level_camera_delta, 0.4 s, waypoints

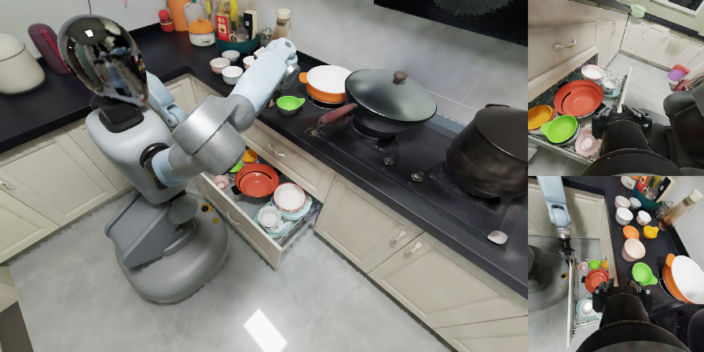R 31 556 791, -4 85 53, 78 -30 55, 34. L -254 924 770, 56 66 -50, -48 -23 -85, 15. Camera 1334, 1 79 61, 100 -1 0

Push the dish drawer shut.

R501500499499499499500 L483536460500500500501
